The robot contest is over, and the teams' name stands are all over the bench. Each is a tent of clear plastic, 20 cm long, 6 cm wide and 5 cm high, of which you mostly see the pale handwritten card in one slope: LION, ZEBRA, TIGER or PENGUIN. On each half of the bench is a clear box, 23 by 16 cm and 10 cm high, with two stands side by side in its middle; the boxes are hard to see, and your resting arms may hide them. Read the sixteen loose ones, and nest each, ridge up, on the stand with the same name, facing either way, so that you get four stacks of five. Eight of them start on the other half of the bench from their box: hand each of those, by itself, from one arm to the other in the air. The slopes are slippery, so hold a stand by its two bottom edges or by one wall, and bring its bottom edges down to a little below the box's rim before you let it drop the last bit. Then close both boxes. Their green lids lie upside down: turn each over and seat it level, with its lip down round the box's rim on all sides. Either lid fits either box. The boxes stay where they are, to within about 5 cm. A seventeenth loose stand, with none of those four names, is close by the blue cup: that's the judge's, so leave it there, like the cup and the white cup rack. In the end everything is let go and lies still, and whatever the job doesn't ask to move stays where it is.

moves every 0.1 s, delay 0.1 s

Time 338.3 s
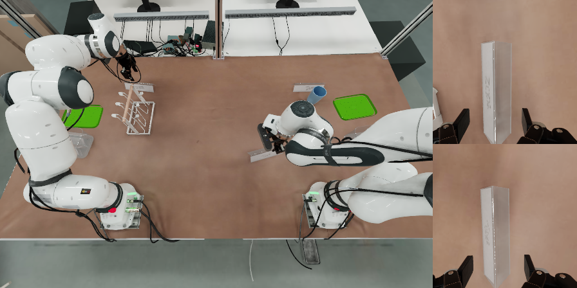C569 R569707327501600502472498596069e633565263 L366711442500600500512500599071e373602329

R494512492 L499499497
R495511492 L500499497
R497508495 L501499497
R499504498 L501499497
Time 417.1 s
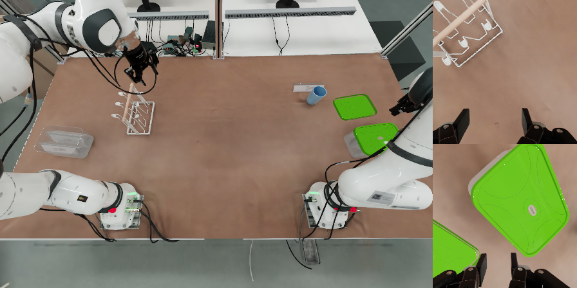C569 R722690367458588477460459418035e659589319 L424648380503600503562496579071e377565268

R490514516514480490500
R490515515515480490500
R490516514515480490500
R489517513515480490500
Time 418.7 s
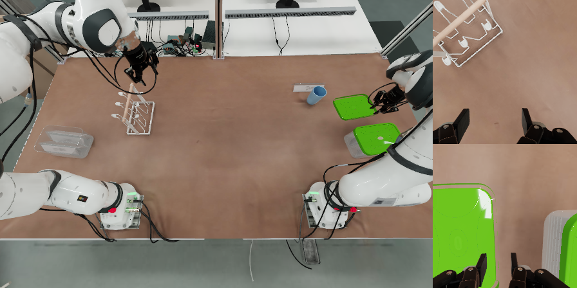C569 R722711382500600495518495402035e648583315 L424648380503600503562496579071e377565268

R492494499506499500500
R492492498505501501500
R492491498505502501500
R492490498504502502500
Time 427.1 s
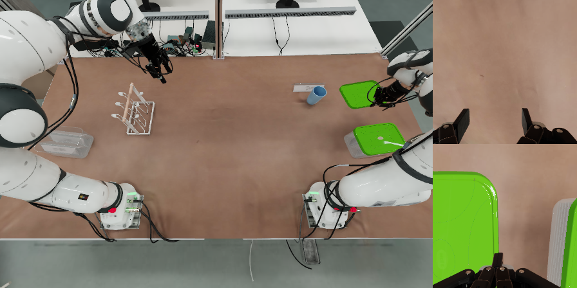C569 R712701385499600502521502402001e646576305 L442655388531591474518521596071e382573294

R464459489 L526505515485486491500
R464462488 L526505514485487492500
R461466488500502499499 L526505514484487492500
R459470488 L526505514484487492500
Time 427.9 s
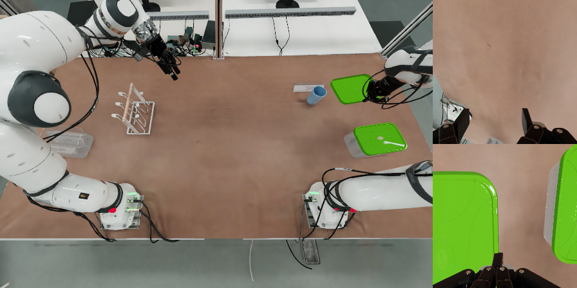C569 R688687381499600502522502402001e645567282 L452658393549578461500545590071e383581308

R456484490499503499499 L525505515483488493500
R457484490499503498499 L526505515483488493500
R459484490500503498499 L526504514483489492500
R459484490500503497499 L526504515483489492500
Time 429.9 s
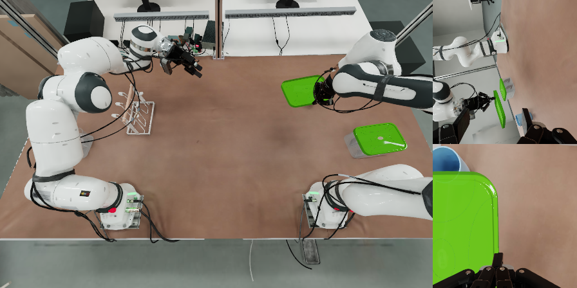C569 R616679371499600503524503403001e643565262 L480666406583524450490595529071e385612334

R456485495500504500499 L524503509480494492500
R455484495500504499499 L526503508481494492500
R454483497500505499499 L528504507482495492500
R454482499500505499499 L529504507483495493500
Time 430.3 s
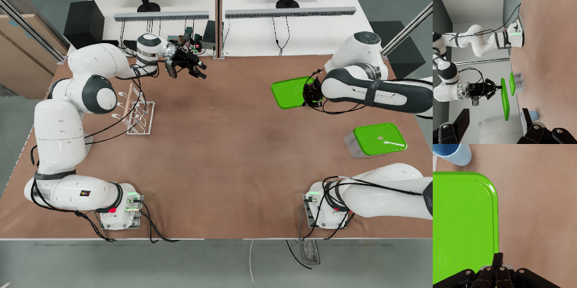C569 R603678368499600504524504403001e641565261 L485666407586511451494599513071e386618336

R454483500499504500499 L537505503488496494500
R453484501499504500499 L544506500492496496500
R454486502499504499499 L550507498494496498500
R452488503499505499499 L553506493496497499500
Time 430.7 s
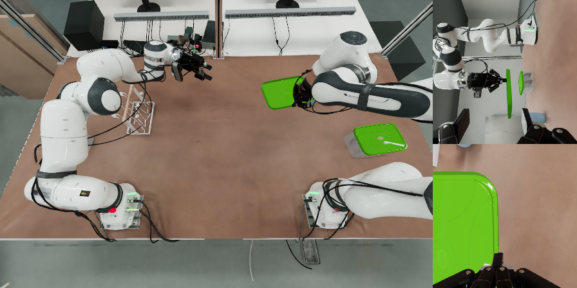C569 R589675365498600505524505403001e640565261 L493667406587502451499600504071e388623337

R450490504498505498499 L552505490496497499500
R450491504498504498499 L548505489496497499500
R449492505498504498499 L538506493496497499500
R448492505498504499499 L529507496496497500500
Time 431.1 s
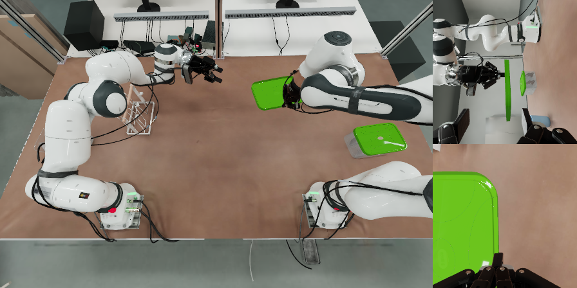C569 R575673363498600506524506403001e637565263 L506667401587502451500600504071e393623336

R448492505498505499499 L523508498496496500500
R448491505498505499499 L519507500496496500500
R447491505498504498499 L517507500495496499500
R448491505497504498499 L516507500495496499500
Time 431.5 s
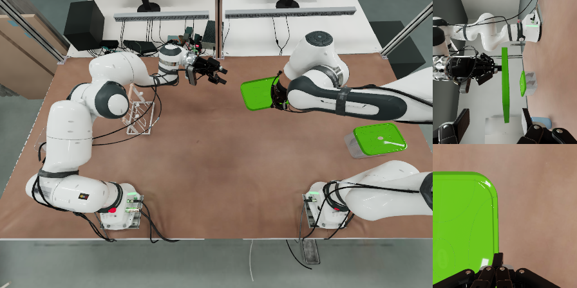C569 R561671361498600506524507403001e633565267 L511667400587502451500600504071e395623336

R447492505497504498499 L514508500495497500500
R446493506498505499499 L513508501496497500500
R447493506498505499499 L512508501496497500500
R448494506498505498499 L511508502496496500500
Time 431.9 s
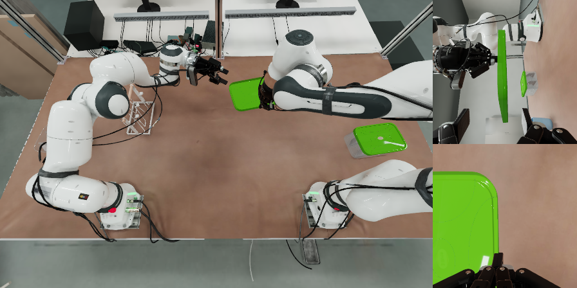C569 R547670360498600506524506403001e628565272 L512666399587502451500600504071e396623335

R451495507498504498499 L511508502496496500500
R456495508499504498499 L511508502496497500500
R468496510499504497499 L509507500496498500500e509503498
R474497511499505497499 L506506500497498500500e508502498
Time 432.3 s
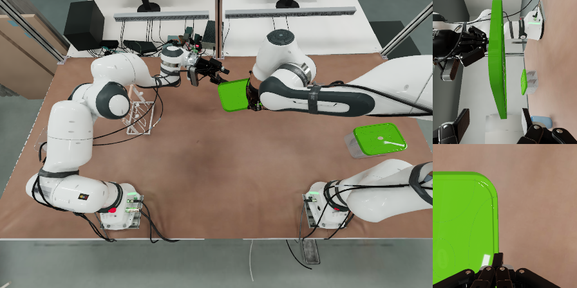C569 R534669358497600505525505403001e622567277 L513667400588501453500600502071e396624335

R479496512500505497499 L503504501
R480496512500504497499 L499501500
R482496511501504497499 L497499501
R484497510501504496499 L497498501
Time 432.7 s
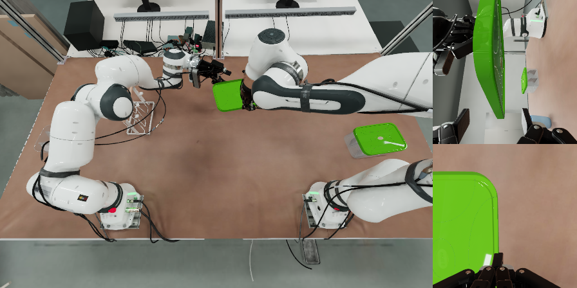C569 R528669358496600504524505403001e619568280 L515669400589500454500600499071e398624335

R486497511501504496499 L497497500
R487497511501504496499 L499496499
R487497512501504496499 L499496498
R488497513501504496499 L499497497
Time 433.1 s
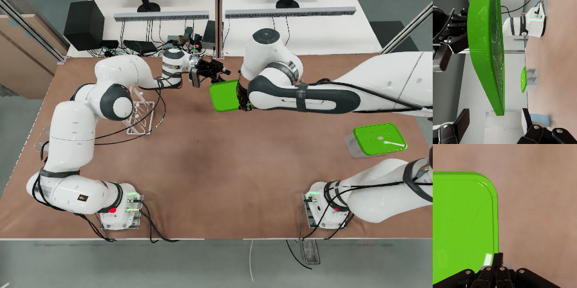C569 R524669357496600503524504403001e618568281 L515669400589500454500600500071e398624335

R491497513501504496499 L499499497
R494498513502504496499 L500501497
R497498512502504496499 L500501498
R498498512502504496499 L500501498
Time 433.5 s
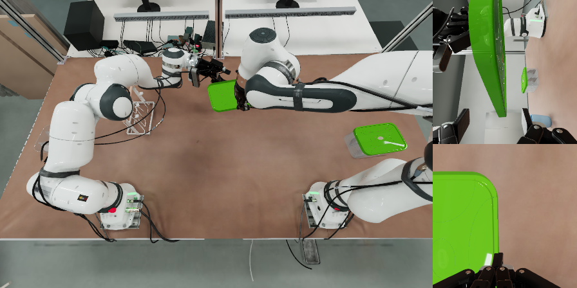C569 R522669358496600503524504403001e616569283 L515668400589500454500600500071e398624335

R498497512502504496499
R498497512502504496499
R496497510501504497499
R495498508501503498499
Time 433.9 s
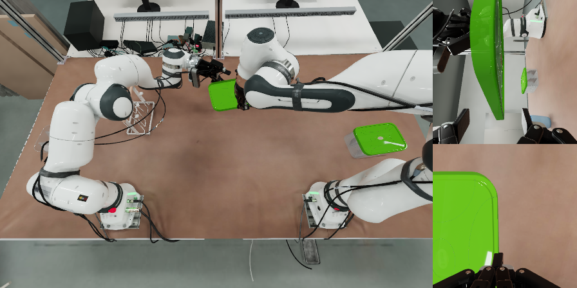C569 R523669359498600504523504403001e616569283 L515669400589500454500600499071e398624335

R496498505
R499499503
hold
R502499499
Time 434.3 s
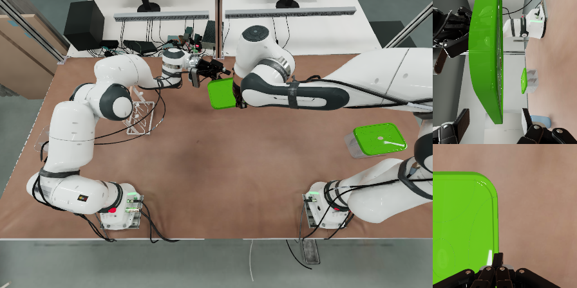C569 R521668361500600505521505402001e614570285 L515668399589500454500600499071e398623335

R502499499
R502499499
R502499499
R502499499
R502499499
R502499499
R502499499
R502499499
R502499499
R502499498
R502499498
R502499498
R502499499
R502500499
R502500499
R502501499
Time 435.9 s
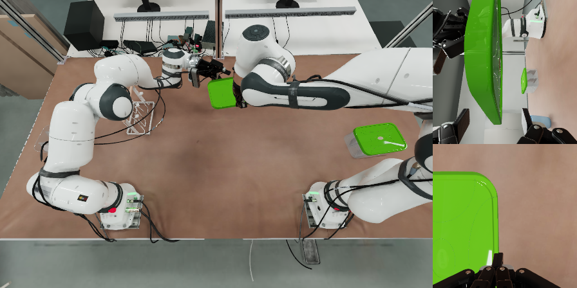C569 R521668361500600505521505402001e614570285 L515668399589500454500600500071e398623335

hold
hold
hold
hold
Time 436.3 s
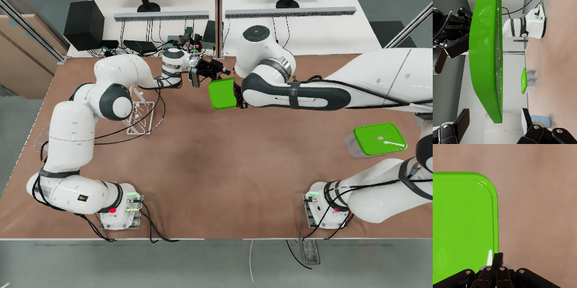C569 R522668360500600505521505402001e614570285 L515668400589500454500600500071e398623335

hold
L503500499500502499460
L506499499500503498460
L506499498500503498460
L507500500500503498460
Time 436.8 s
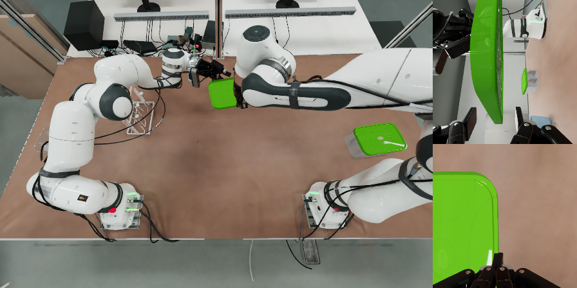C569 R522668360500600505521505402001e614570285 L515668399588500453500600500046e398623335

L507501501500502499463
L506501501500502499470
L506501501500502499484
L506501501500502499486
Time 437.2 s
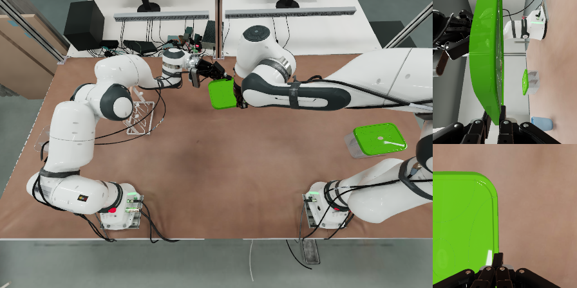C569 R522668360500600505521505402001e614570285 L515668399588499453501600500015e398624335

L506501501500502499486
L505500501500501500486
R498498501 L503498502
R497498501 L502497501
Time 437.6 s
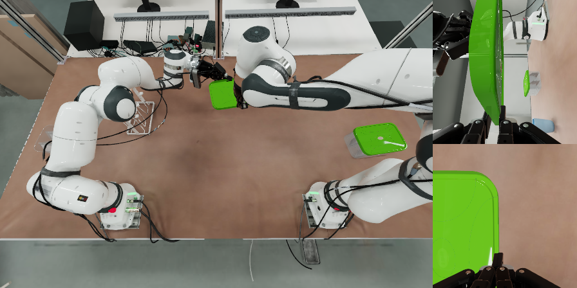C569 R523669360500600505520504402001e614570285 L516669399587497452502600499015e399627335

R496498500 L501497501
R496498500 L500498500
R496500500
R496500499
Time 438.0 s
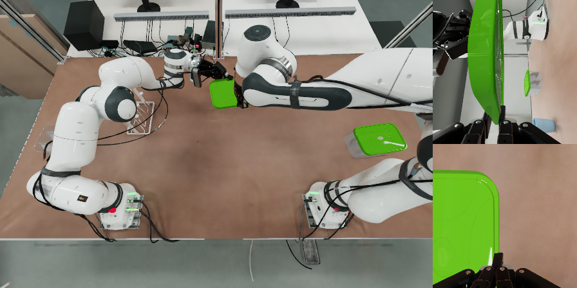C569 R523668361500600505520505402001e615570284 L516668399587498451502600499015e400628336

R496501499
R497501499
R497501500
R497501500
R497501500
R498501500
R498501501
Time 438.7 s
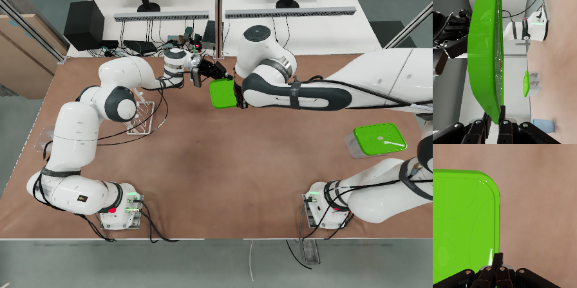C569 R522668360500600505521505402001e615570284 L516668399587498451502600499015e400628335

hold
hold
hold
hold
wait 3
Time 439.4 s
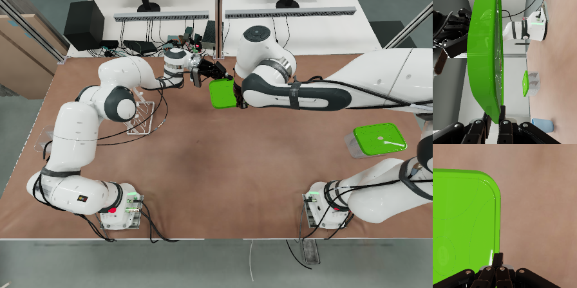C569 R522668360500600505521505402001e615570284 L516668399587499451501600499015e400627335

hold
hold
hold
hold
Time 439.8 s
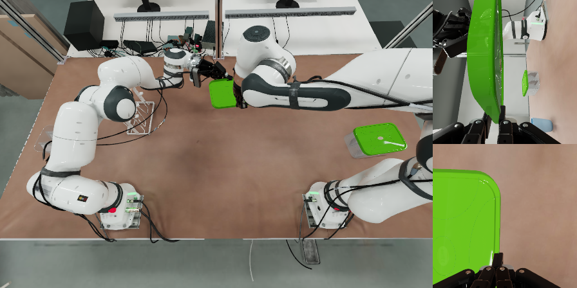C569 R522668361500600505521505402001e614570285 L516668399588499452501600499015e399627335

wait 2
R501500500499500500540
R501500500499500500540
R501500500499500500540
R503501499499500500540
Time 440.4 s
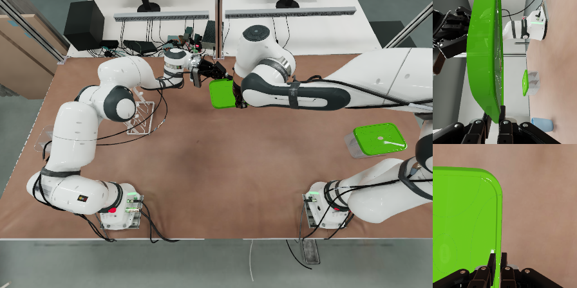C569 R521668361499600505521506402017e614570285 L516668399588499452501600499015e399627335

R505503498499501499540 L498500501
R505503498499501499540 L498500502
R505502498499501499540 L498500502
R505501498499501500529 L498500502
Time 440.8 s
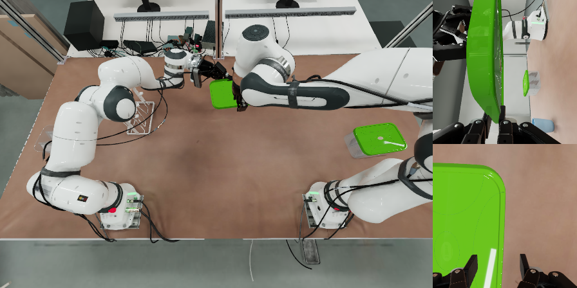C569 R521668361499600505521505402065e614570285 L517668399588499452501600499015e399627335

R504500498499501500517 L498500502
R503500498499501500506 L498500501
R502500498 L498500501
R501500498
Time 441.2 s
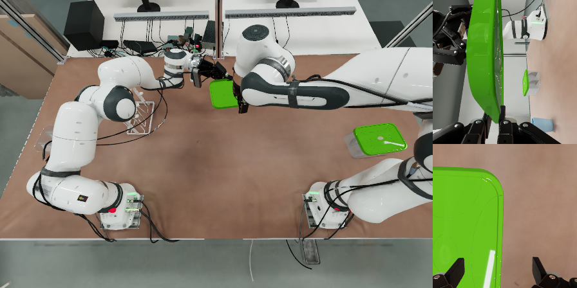C569 R522668361500600505521505402088e614570285 L516668399588499452501600500015e399627335

R501499498
L500498500
L500498499
L500498499
